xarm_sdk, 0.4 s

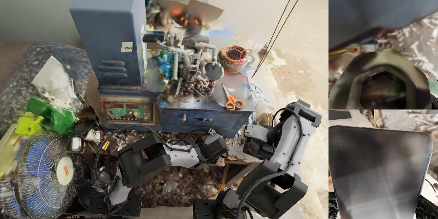R 203 -349 167, 0 1 -100, 94 -35 -1, 75. L 258 -177 23, 57 -33 -75, -50 -87 1, 71. Camera -94 25 873, 54 1 -84, 6 -100 2
right.set_servo_cartesian([203.0, -348.9, 166.9, -179.6, -0.4, 69.8])
right.set_gripper_position(683)
left.set_servo_cartesian([257.9, -177.0, 22.9, 179.4, -41.2, -29.5])
left.set_gripper_position(638)

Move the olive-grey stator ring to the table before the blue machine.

right.set_servo_cartesian([202.9, -348.9, 166.8, -179.6, -0.5, 69.8])
right.set_gripper_position(319)
left.set_servo_cartesian([267.4, -178.6, 17.4, 180.4, -43.7, -28.8])
left.set_gripper_position(267)
